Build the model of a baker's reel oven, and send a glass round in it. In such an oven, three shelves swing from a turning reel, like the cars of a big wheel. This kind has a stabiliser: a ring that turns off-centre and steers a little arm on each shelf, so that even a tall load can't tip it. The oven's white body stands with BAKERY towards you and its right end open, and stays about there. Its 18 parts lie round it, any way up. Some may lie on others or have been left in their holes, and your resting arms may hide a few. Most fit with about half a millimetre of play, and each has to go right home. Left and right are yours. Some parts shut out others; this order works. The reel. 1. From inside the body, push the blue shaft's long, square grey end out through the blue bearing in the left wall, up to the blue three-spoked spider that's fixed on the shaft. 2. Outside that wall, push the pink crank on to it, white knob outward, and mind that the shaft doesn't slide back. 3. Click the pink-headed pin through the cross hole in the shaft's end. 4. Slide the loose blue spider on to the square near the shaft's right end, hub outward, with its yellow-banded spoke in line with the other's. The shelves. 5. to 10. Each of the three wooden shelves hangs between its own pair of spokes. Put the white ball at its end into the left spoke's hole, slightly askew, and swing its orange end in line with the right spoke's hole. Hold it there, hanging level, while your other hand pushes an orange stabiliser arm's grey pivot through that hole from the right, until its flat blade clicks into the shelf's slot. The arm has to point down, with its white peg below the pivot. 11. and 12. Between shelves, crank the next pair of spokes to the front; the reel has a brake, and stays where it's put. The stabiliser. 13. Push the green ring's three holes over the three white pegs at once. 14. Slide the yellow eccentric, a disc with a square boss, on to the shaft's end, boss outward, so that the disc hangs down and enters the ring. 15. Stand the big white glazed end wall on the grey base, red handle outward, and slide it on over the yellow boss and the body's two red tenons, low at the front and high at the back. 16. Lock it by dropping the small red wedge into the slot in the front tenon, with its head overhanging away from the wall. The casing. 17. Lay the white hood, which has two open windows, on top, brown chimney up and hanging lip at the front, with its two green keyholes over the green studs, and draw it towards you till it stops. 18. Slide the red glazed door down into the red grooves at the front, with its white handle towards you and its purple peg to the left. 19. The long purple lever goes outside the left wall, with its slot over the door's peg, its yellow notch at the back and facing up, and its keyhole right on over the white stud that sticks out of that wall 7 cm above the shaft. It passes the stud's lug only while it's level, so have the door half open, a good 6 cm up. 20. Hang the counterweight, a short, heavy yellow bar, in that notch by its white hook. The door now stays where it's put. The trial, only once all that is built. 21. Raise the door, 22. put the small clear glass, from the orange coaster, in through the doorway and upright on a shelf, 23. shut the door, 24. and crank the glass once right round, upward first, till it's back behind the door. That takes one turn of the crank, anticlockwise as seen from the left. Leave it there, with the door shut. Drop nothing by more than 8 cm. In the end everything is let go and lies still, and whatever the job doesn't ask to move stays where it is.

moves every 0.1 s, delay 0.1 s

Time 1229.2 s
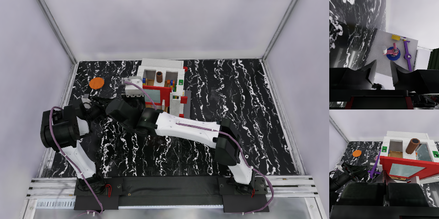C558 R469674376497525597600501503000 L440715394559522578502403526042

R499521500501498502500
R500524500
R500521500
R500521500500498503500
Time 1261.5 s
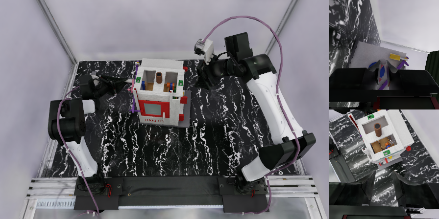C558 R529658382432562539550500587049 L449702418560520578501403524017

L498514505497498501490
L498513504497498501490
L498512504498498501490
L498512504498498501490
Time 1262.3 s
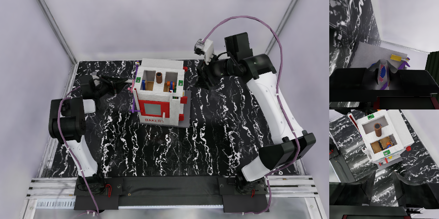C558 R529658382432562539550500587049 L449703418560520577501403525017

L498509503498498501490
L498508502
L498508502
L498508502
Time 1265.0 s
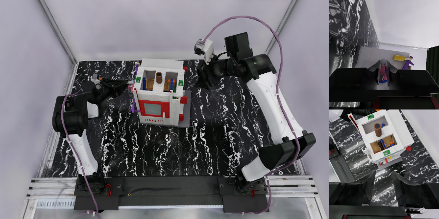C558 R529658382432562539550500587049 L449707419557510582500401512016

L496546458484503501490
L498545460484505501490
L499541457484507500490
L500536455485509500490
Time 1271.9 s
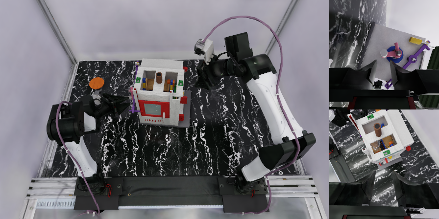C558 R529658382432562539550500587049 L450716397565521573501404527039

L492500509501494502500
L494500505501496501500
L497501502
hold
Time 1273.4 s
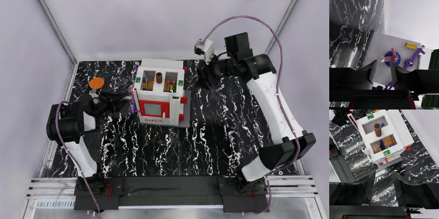C558 R529658382432562539550500587049 L448715400559521578501403525039

L488498475497503500500
L489495479
L491494482500502501500
L494498483
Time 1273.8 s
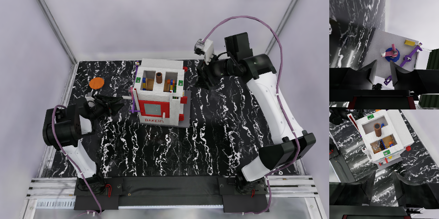C558 R529658382432562539550500587049 L443714395559521578500403526039

L494502483
L494502485498501500500
L495500486
L496500486
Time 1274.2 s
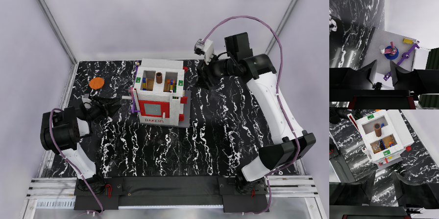C558 R529658382432562539550500587049 L441713393559521578500403526039

L496499487
L496499488499501501500
L498501490
L501503491
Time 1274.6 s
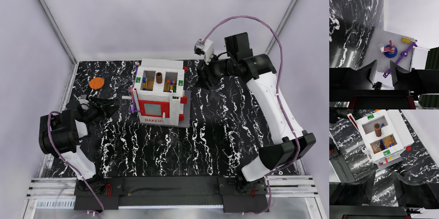C558 R529658382432562539550500587049 L439712391558520579500403525039

L502504493498502500500
L502505493498502500500
L502504493498502500500
L502504493
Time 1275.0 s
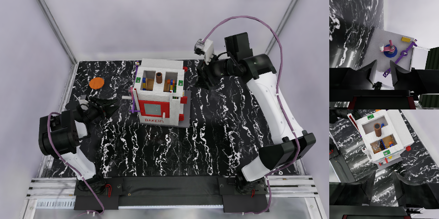C558 R529658382432562539550500587049 L438712390558520579500403525039

L502504495
L501502497
hold
hold
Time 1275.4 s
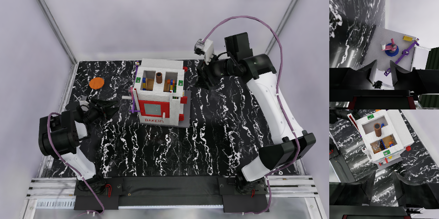C558 R529658382432562539550500587049 L439713389559522578500404527039

hold
hold
hold
hold
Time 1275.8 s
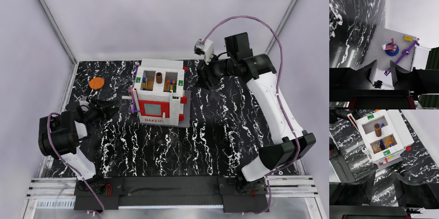C558 R529658382432562539550500587049 L439713389559522577500404527039

hold
hold
hold
hold
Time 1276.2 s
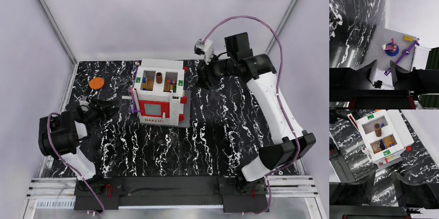C558 R529658382432562539550500587049 L439713389559522577500404527039

hold
hold
hold
hold
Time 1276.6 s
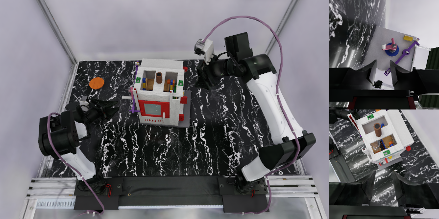C558 R529658382432562539550500587049 L439713389559522577500404527039

done
